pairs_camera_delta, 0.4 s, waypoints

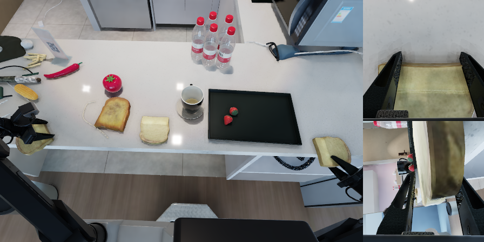R 554 148 697, -56 -65 52, 8 58 81, 41. L -524 31 736, 39 8 92, 63 70 -34, 68. Camera 693, 0 -45 -89

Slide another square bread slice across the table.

R: position x=-7 y=-9 z=-7 rotation rx=+0.5 ry=+0.0 rz=-1.2 grip=-10 | L: position x=+0 y=-5 z=-18 rotation rx=-0.5 ry=+0.1 rz=+0.1 grip=+1
